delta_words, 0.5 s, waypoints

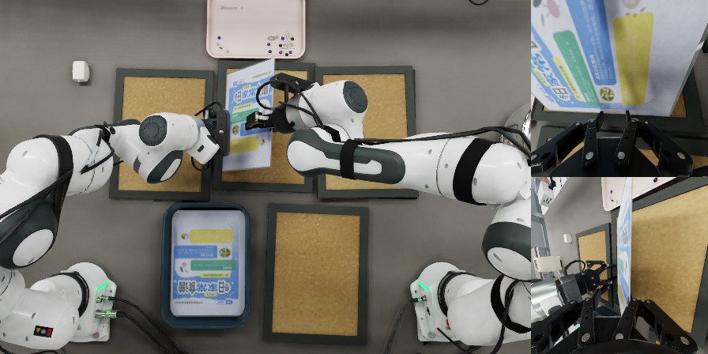R -19 1109 235, -59 81 -1, 81 59 -3, 56. L -126 1236 242, 35 92 16, 0 17 -99, 50. Camera 1267, 0 100 9, 100 0 0

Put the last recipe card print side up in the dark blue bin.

R right 10 up 14 near 5 tipaway 1 tipright 1 close 1 L left 2 down 10 near 4 tipnear 1 close 1
